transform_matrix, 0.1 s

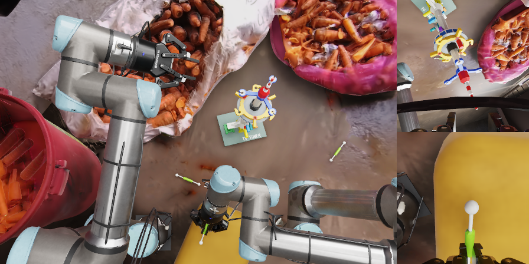R 37 68 241, -53 17 -83, -34 -94 2, 10. L 472 107 594, -1 -86 -51, 92 -21 33, 41. Camera 139 92 1265, 24 0 -97, 0 -100 0
right matrix: 0.779 -0.336 -0.529 0.037 -0.291 -0.942 0.169 0.068 -0.555 0.022 -0.832 0.241; gripper: 0.010
left matrix: 0.391 0.920 -0.005 0.472 0.471 -0.205 -0.858 0.107 -0.791 0.333 -0.514 0.594; gripper: 0.041

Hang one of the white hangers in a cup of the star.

right matrix: 0.851 -0.411 -0.327 0.112 -0.410 -0.909 0.076 0.056 -0.329 0.070 -0.942 0.278; gripper: 0.000
left gripper: 0.040
